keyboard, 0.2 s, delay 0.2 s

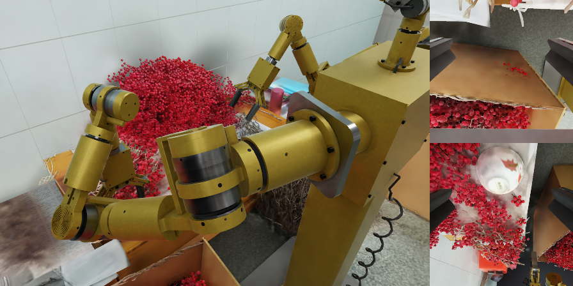R 92 596 984, -49 83 -24, 55 8 -83, 91. L -257 679 573, 0 100 -1, 75 1 66, 90. Camera 767, 0 60 80, 100 0 0

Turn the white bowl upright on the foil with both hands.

R> a29 f25 s15 k4 j4
